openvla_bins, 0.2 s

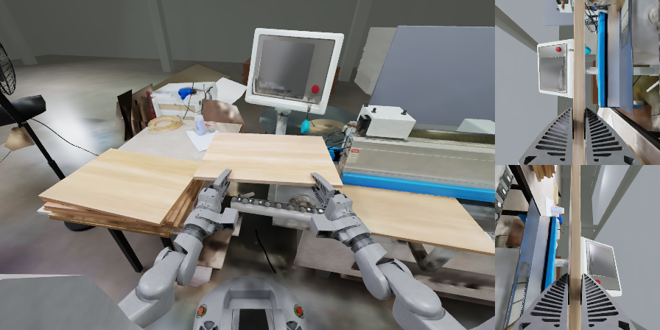R 233 49 702, -25 -63 74, -1 -76 -65, 21. L -70 36 724, 30 -62 73, 1 76 65, 20. Base. Camera 665, 1 -81 -59

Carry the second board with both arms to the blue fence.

128 128 128 128 128 128 0 128 128 128 128 128 128 0 129 126 124
